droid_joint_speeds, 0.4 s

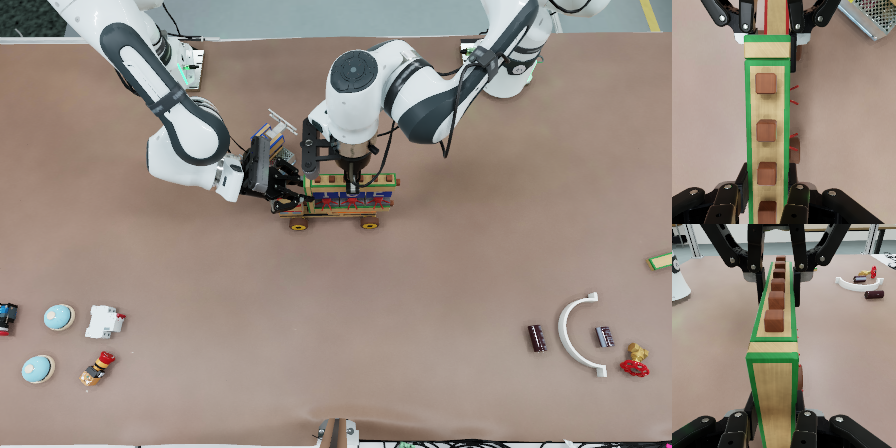R joints 4 22 32 -123 90 142 -137, 456 -49 170, -1 87 -50, 100 2 1, 32. L joints -25 24 -27 -97 13 117 34, 454 54 224, 0 1 -100, -100 -2 0, 32. Camera 861 37 1038, -35 -2 -94, -1 100 -2

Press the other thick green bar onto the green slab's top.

[0.00, 0.00, 0.00, 0.00, 0.00, 0.00, 0.00, 1.00, 0.01, -0.01, 0.00, -0.03, -0.01, 0.04, 0.01, 0.46]
